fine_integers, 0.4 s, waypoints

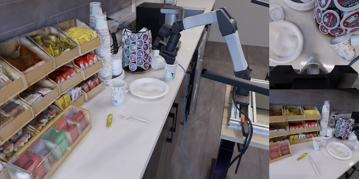R 416 -64 93, 29 5 -95, 17 -99 0, 45. Camera 119 1219 681, 33 -80 -50, -92 -38 0
41569,-6422,9257,-30673,-2547,-4682,4530

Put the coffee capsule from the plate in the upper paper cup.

41792,-5485,15976,-30408,-2775,-7358,4626
